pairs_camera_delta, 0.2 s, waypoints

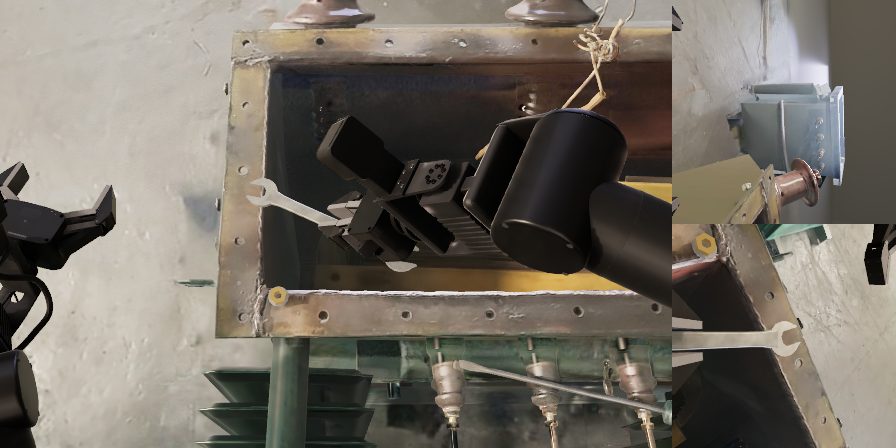R 2 -3 814, -56 5 82, 44 -83 35, 18. L -319 -63 858, 26 -77 59, 96 24 -10, 107. Camera 1007, 0 -38 -93

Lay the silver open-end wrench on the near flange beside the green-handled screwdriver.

R: position x=+62 y=+21 z=-11 rotation rx=+0.6 ry=-2.6 rz=-7.5 grip=-18
